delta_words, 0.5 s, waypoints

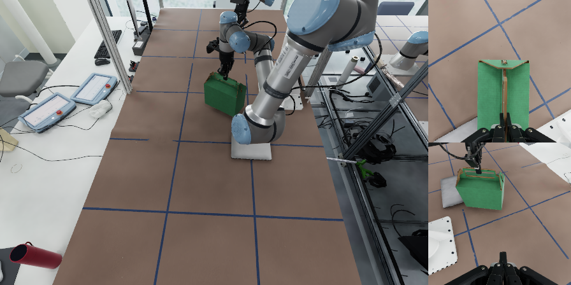R 124 713 1334, -25 85 -47, -88 0 47, 0. L 58 775 983, 0 100 -1, 56 1 83, 6. Camera 1013, 0 82 58, 100 1 0

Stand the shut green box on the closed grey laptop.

R right 0 tipaway 0 open 1 L right 76 up 39 near 134 cw 32 close 6
